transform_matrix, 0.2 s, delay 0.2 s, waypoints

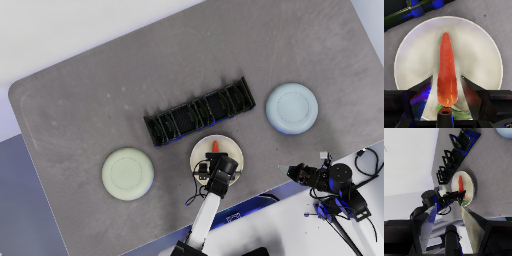R 204 -180 205, 61 66 -43, -30 -32 -90, 45. L 291 9 24, 30 -11 -95, -39 -92 -1, 55. Camera 321 71 1393, 10 -3 -99, -38 -92 -1
right matrix: 0.734 -0.298 0.610 0.204 -0.679 -0.316 0.663 -0.180 -0.005 -0.901 -0.435 0.205; gripper: 0.045
left matrix: 0.871 -0.389 0.299 0.291 -0.373 -0.921 -0.112 0.009 0.319 -0.014 -0.948 0.024; gripper: 0.055

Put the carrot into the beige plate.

right matrix: 0.734 -0.300 0.609 0.204 -0.679 -0.322 0.660 -0.179 -0.002 -0.898 -0.440 0.205
left matrix: 0.870 -0.396 0.293 0.277 -0.377 -0.918 -0.121 0.014 0.317 -0.005 -0.948 0.062; gripper: 0.056
